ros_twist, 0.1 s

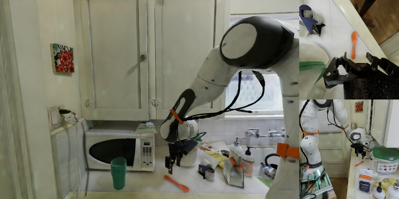R 474 -65 85, 0 0 -100, -27 96 0, 79. Camera 14 372 552, 85 -51 -11, -52 -86 -1

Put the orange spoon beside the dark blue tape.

twist: {linear: {x: 0.001, y: -0.003, z: -0.137}, angular: {x: -0.01, y: 0.03, z: 0.00}}
gripper: {position: 0.042}
